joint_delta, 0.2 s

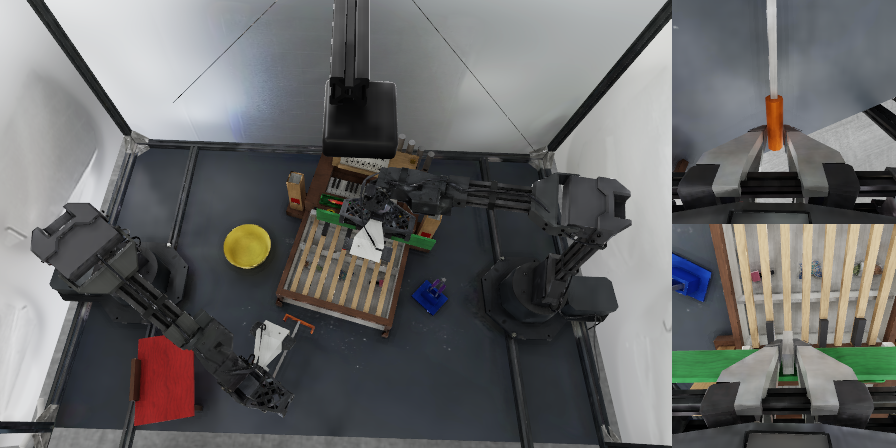R joints -15 9 4 4 76 -89, 86 -79 181, -8 2 -100, 24 97 0, 10. L joints -36 14 21 2 46 -105, -248 143 64, -10 -13 -99, -38 -91 16, 15. Camera -283 6 998, 43 0 -90, 4 -100 2

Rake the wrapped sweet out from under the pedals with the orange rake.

R500500500500500500490 L515535509501451427485
